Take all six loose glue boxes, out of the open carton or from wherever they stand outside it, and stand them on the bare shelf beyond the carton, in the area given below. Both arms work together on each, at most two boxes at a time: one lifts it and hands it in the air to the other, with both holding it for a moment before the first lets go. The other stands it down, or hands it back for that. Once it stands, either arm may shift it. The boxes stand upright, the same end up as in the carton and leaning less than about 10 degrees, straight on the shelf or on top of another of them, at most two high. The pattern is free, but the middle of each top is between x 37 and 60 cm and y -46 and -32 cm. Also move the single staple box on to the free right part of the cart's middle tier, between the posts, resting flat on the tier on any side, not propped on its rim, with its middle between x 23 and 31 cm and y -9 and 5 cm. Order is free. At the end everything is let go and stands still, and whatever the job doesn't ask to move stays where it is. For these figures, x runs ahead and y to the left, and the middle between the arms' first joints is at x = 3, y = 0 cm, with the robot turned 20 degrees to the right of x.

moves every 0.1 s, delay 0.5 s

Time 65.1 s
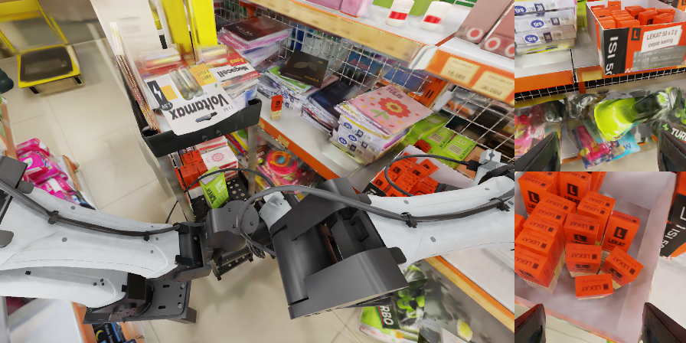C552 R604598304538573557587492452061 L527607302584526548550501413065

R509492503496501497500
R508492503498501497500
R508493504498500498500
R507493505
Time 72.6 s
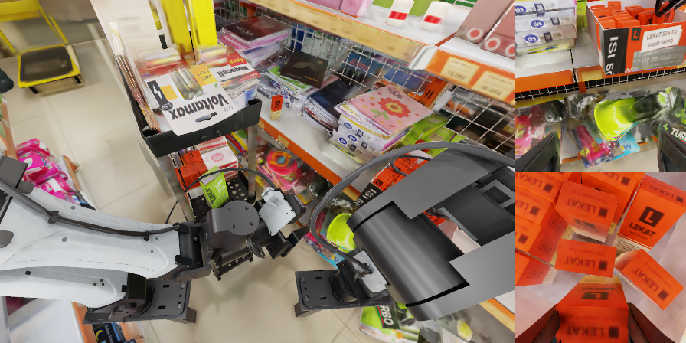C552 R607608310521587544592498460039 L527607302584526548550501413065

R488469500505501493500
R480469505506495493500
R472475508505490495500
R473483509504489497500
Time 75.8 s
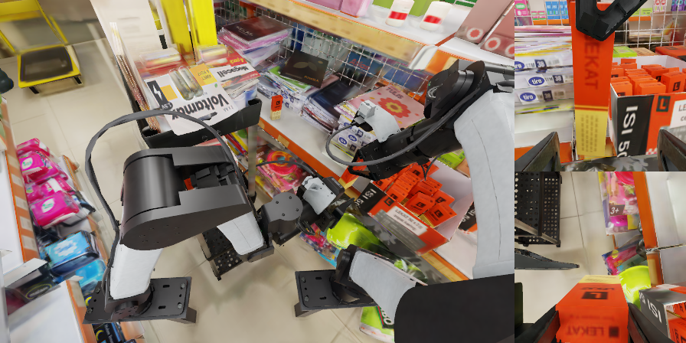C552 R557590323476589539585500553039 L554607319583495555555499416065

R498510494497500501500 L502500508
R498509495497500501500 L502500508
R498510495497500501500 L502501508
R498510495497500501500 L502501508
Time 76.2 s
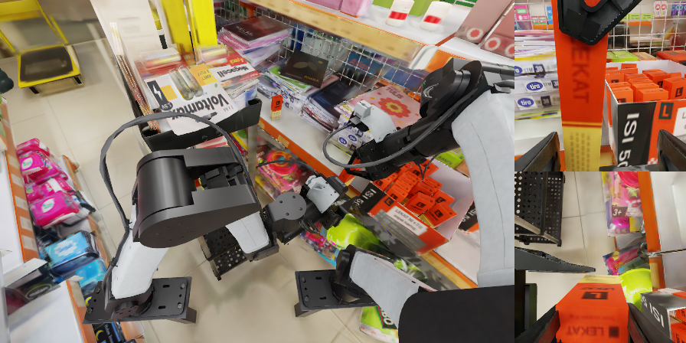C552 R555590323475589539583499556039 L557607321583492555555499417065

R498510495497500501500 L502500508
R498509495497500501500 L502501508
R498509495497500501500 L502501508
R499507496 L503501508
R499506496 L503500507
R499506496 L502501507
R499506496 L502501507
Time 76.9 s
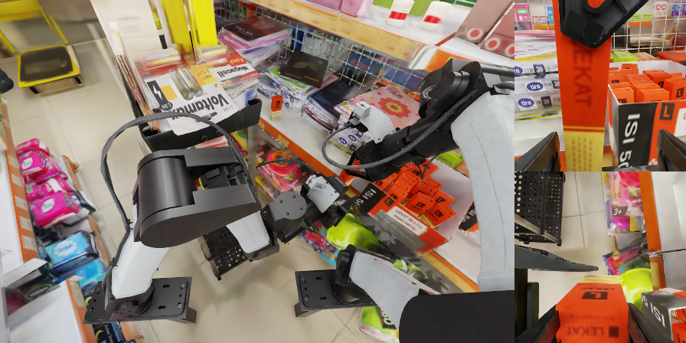C552 R555590323475589538583499556039 L557607321583492555555499417065

R499506496 L502501507
R499505497 L502501507
R499505497 L502501507
R499505497 L502501506
R499505497 L502500503
R499505497
R499505497
R499504497
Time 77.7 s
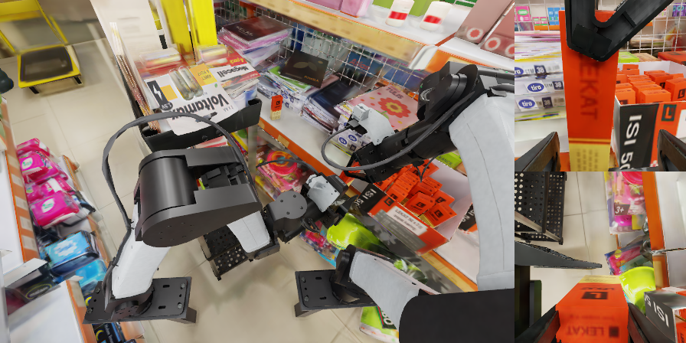C552 R555591322475589537583500556039 L557607322583492556556500417065

R499503498
hold
hold
hold
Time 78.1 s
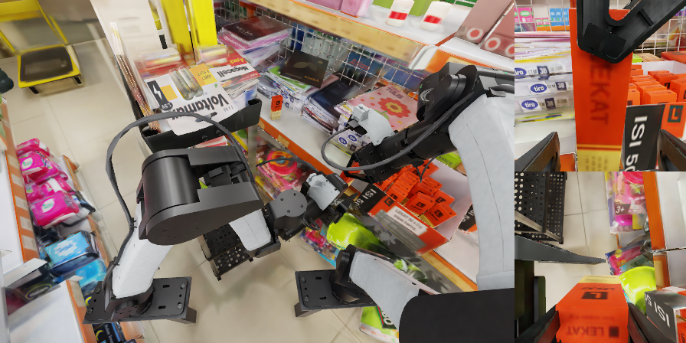C552 R555591322475589537583500556039 L557607323582492556556500417065

hold
hold
R500500500 L498500502500500500495
R501499501 L497499503500500500495
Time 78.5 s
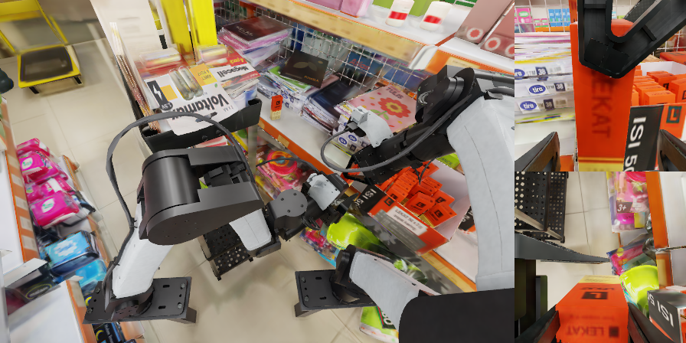C552 R555592322475590536583501556039 L557607323583491555556501417065

L497500503500500500490
L498500500500500500490
L499500499500500500490
L499501499500500500490
L499501499500500501490
L499501499500500501490
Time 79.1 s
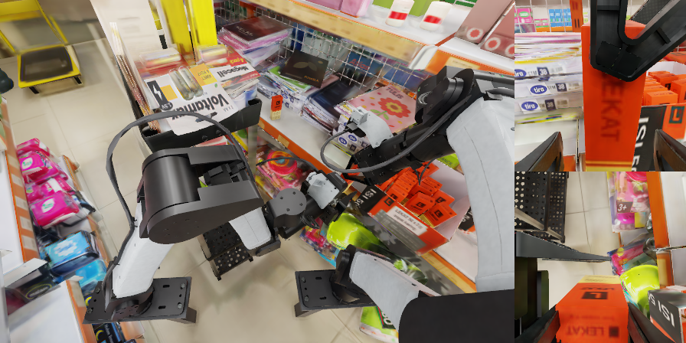C552 R555592321475590536583501556039 L557607324583491555556501417058

L499502499500500501490
L499502499499500501490
L499502499499500501490
L499502499499500501490
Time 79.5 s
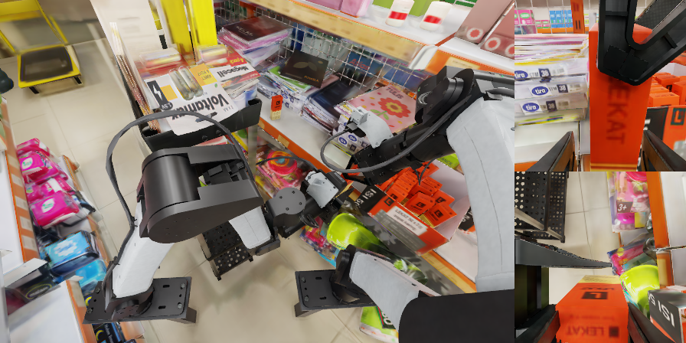C552 R555592321475590536583501556039 L557606324583491556556501417043

L499502499499500501490
L499501500499499501490
L499502500499499500490
L498501500499499500495
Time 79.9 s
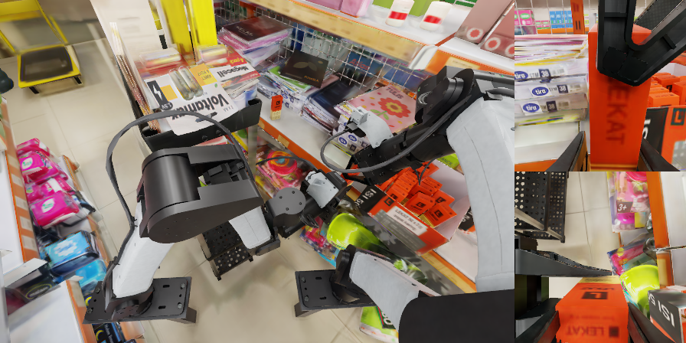C552 R555592321475590536583501556039 L557606324583490555556501417027

R500498500 L498500500498499499495
L498500500498499499495
L499500500498499499505
R500498500
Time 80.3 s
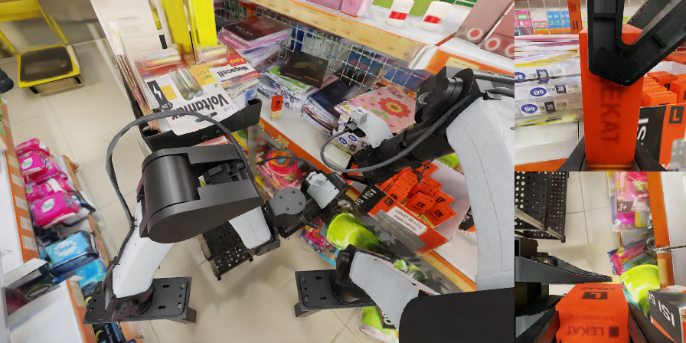C552 R555592321474590536583501556039 L557606323583491555555502416021

R500498500
R499498500
R499498500
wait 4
R500499500500500500522
R500500500500500500522 L498500501
R500502499504500503512
R500505498508500506500 L500499498
R498507498513499510500 L500499497503502502500
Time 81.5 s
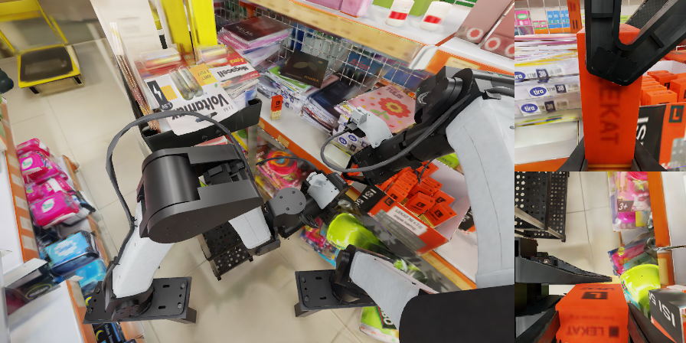C552 R555592321475590535583501556039 L557607323583491555555503416020

R495512498514498513500 L501499497503502502500
R493513499515496514500 L501499497503502502500
R491511499515495515500 L501499497503502502500
R490509500510494511500 L501499497503502502500
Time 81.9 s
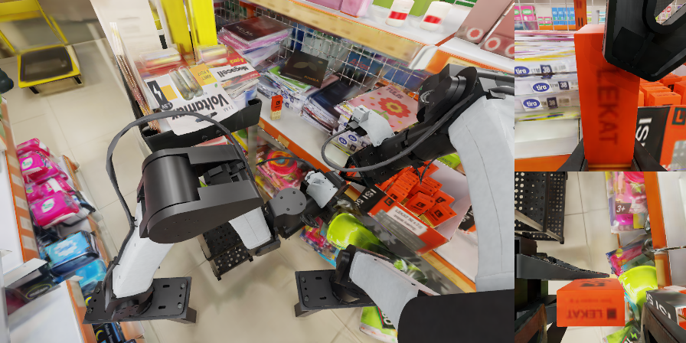C552 R555591322475589539583499555060 L557607324582491557557498418020

R490506501507494508500 L501499497503502502500
R492506501503496505500 L501499497503502501500
R495508500501498505500 L500499497503501501500
R496509500499499504500 L500499497
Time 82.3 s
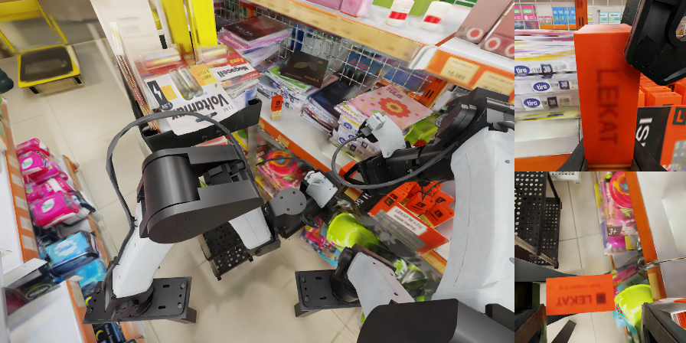C552 R557592321469579554585498552060 L557607324582492557557498418020

R496510499499499504500 L500499497
R497510499498500504500 L500499497
R497511499498499504500 L500499498
R497511499498499504500 L500499498
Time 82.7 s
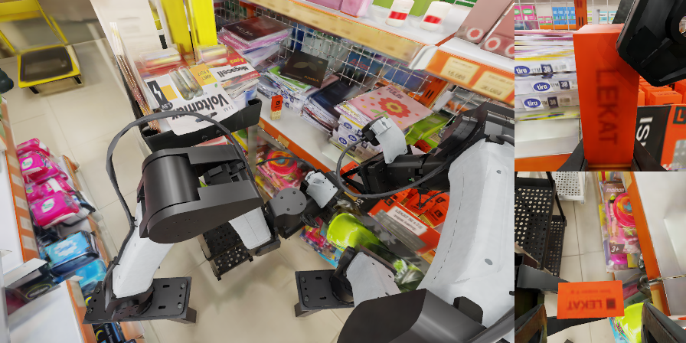C552 R555591321464572559583497555060 L557607324582492557557499418020

R497511499498499504500 L500500498
R497511499498500504500 L500500498
R497511499498500504500 L500500498
R498508499499500503500 L500500498
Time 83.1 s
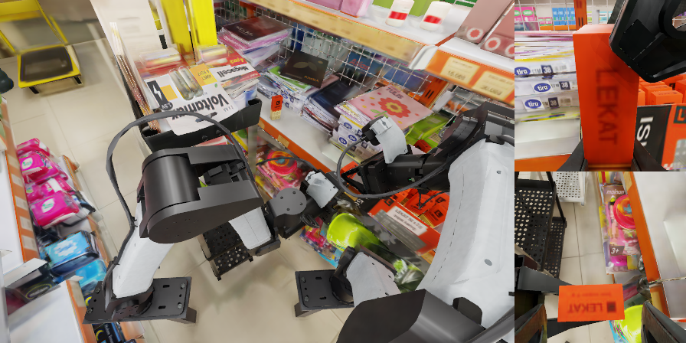C552 R555591321463572559583497556060 L557607324582492557557500418020

R498507500499500503500 L500500498
R498507500499500503500 L500500498
R498507499499500503500
R498507499499500503500
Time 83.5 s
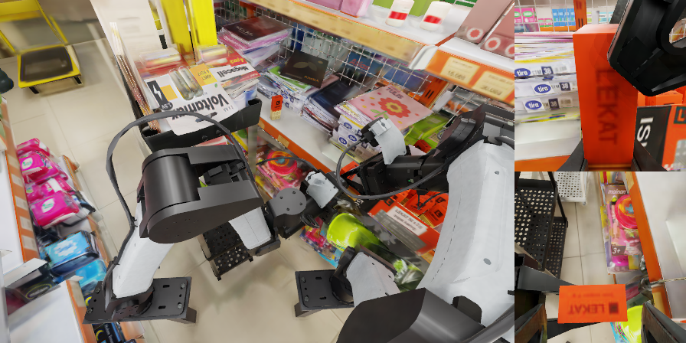C552 R555592321462572559583498556060 L557607324582491557557501418020

R498507499
R498507499
R499507499
R499506499
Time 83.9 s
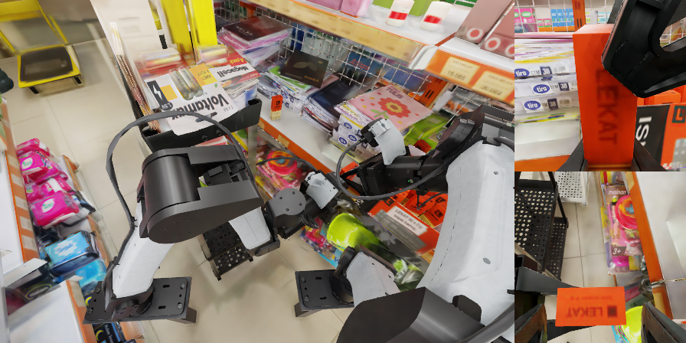C552 R555592321462572559583498556060 L556607324582491556556501417020

R499506499
R498507499
R498507499
R498507499
R497508500495499505495
R496510501491499507495 L500500500
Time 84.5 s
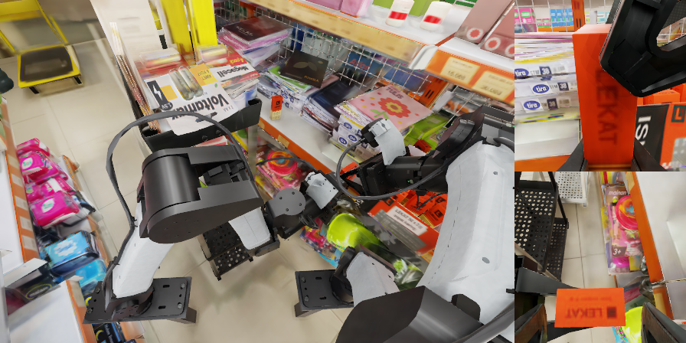C552 R555592321462571559583498556060 L556607324582491556556501417020

R496509502492499506490
R497505501495500504490
R498501500498500502490
R499501499498500501490
R499501499498500501490
R499501500499500501490
R499501500499500501495
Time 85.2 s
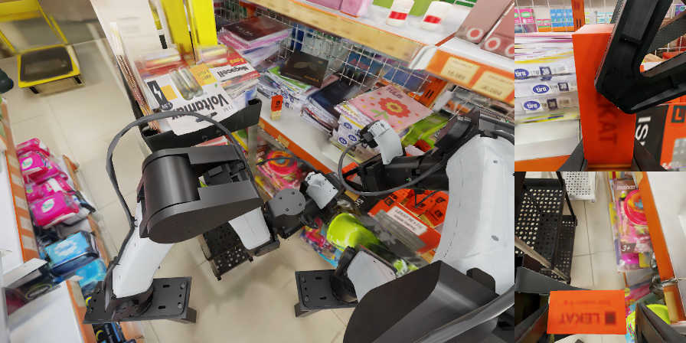C552 R555594322458573554582505557050 L556607324582491556556501417020

R499501500499500501495 L500501500500500500540
R499501500499500501495 L500501500500500500540
R499501500499500501505 L500501500500500501526
L500502500500500501506
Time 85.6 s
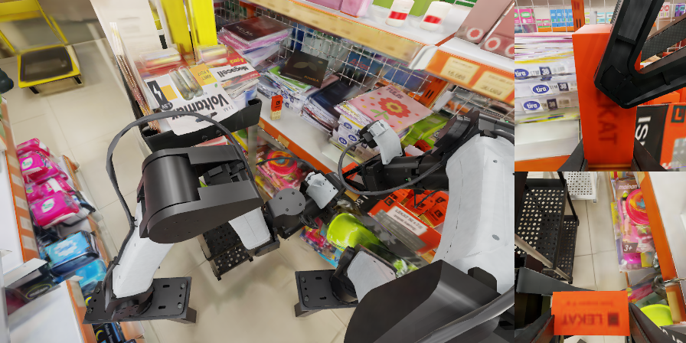C552 R554594322458573554582506557040 L556607324582491556556501417020

hold
hold
hold
hold
